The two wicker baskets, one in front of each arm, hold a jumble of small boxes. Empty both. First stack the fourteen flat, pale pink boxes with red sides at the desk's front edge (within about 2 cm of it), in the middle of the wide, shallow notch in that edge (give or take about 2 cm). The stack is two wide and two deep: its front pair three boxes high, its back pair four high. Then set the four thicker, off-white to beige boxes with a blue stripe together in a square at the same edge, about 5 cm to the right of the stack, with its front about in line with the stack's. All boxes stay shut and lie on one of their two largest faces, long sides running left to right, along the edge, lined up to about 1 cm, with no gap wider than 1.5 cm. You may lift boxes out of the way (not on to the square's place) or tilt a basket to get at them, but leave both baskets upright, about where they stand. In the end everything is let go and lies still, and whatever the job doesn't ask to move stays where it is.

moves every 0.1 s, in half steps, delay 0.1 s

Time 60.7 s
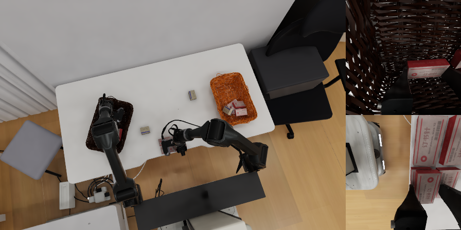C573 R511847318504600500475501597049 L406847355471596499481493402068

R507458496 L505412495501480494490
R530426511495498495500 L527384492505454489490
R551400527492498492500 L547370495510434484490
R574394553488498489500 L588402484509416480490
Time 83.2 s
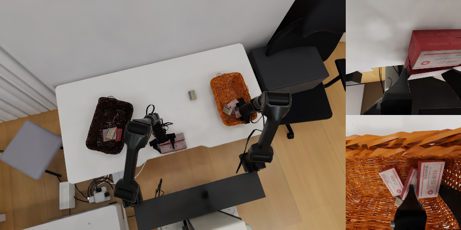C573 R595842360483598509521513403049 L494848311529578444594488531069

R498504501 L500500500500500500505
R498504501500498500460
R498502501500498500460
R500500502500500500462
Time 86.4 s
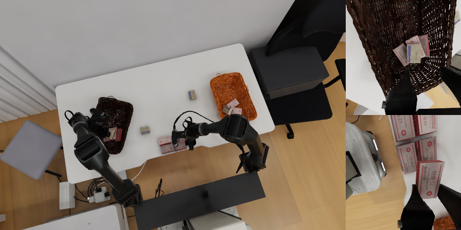C573 R522833323499600504492496600038 L413822330525597497589476461061

R468508480506474501490 L489500503
R483500494503488503490 L493500502
R491496502501494502490 L496500501
R495496505
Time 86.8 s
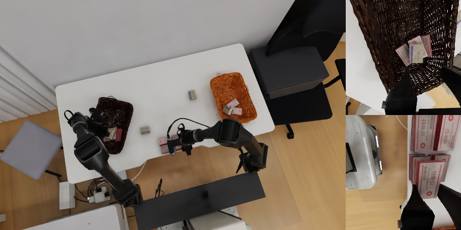C573 R517836318498600506476494597038 L412822331523597497589478461061

R495496505
R495496505
R495496505
R497496505
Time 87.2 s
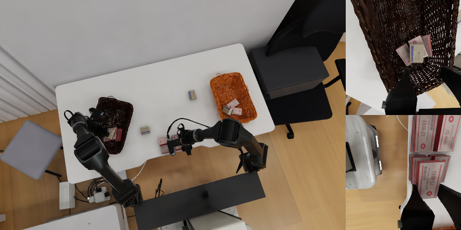C573 R517836318498600506475494597038 L412822331523597497589478461061

R497496503
R499498504
hold
R499512504500502498490 L510518511498494500500
R499526506501504494490 L518538519499490498500
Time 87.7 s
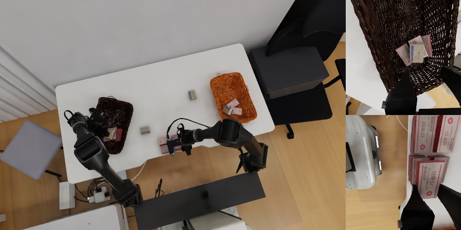C573 R516836318497600506474493596038 L412822331523597498589478461061

R501536506501504494490 L524560520497488497500
R503540505501504496490 L532574520497488495500
R503534503 L530566513497490495500
R503528503 L525554506499494496500
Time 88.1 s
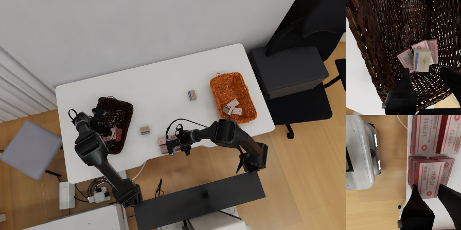C573 R516841319499600507474493596038 L414831333523597497591478464061

R503516503 L523540499
R503510503 L522532495
R504506501 L518520494
R504506501 L516512494
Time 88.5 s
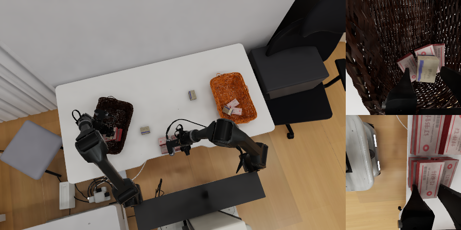C573 R516843319498600507475493596038 L415837334523597498591478466061

R504506501 L516508494
R504506501 L516506494
R504504501 L516506494
L516506494
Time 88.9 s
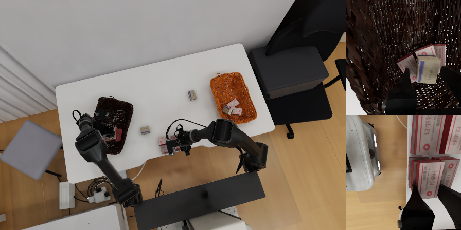C573 R516843319499600507475493597038 L415838334523597498591478466061

L512504495
L507504498
hold
hold
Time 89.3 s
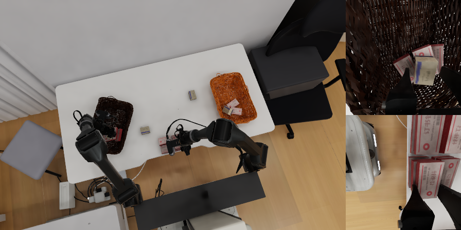C573 R516843319499600507476493597038 L417838333524597497591476467061

hold
hold
R500500498498500500514 L500500500498500500460
R500500498498500500512 L500500500498500500460
R500500498498500500509 L500498500500500500460
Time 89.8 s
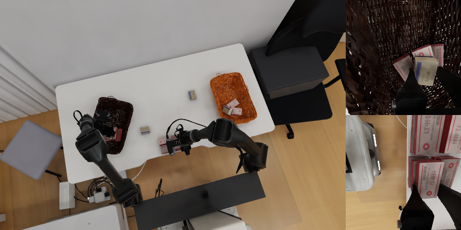C573 R516843319499600507476493597044 L417839333525597497591476467041

L500498500500500500464
L500498500500500500464
L500498500500500500464
R502492499 L497484497498500501490
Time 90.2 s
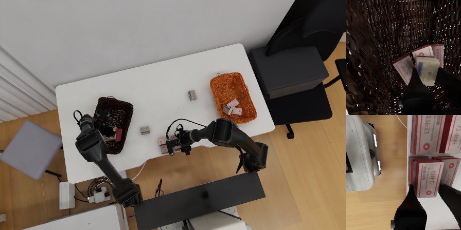C573 R516843319499600507476493597049 L417839333525597497591476467036

R507484498500500498500 L493472494
R508464500 L507438498495504505490
R510448502 L521408505493508511490
R543420519497506495500 L562400515490518524490
